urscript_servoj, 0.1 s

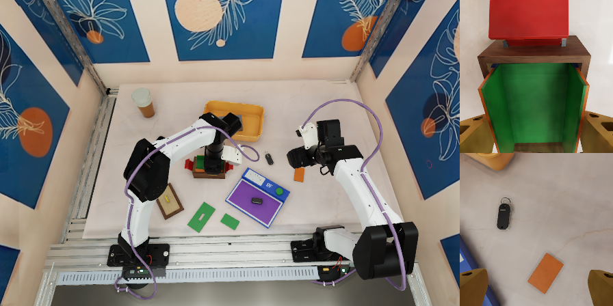R joints 6 65 50 -41 -8 -12, 292 -257 151, 53 20 -82, 33 -94 -1, 74. L joints -42 120 99 -70 -7 51, 312 56 69, 6 11 -99, -100 5 -5, 61. Camera -172 -12 961, 51 0 -86, -2 -100 -2
servoj([0.1026, 1.1387, 0.8780, -0.7127, -0.1469, -0.2080]) # right
rq_move(53) # right
servoj([-0.7303, 2.0960, 1.7232, -1.2131, -0.1292, 0.8880]) # left
rq_move(89) # left

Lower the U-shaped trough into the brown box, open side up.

rq_move(51) # right
servoj([-0.7071, 2.0995, 1.7163, -1.2043, -0.0815, 0.9140]) # left
rq_move(102) # left
